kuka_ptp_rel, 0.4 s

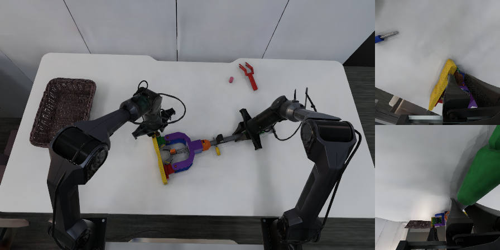R joints -3 124 -68 37 53 45, 337 -209 21, -12 52 -85, -97 -26 -2, 21. L joints -30 119 -80 -1 56 -66, 336 105 77, -3 -1 -100, 59 -80 -1, 30. Camera -9 15 903, 41 -3 -91, -1 -100 3

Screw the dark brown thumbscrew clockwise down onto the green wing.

R: GRIP(0.0)
L: GRIP(20.2)
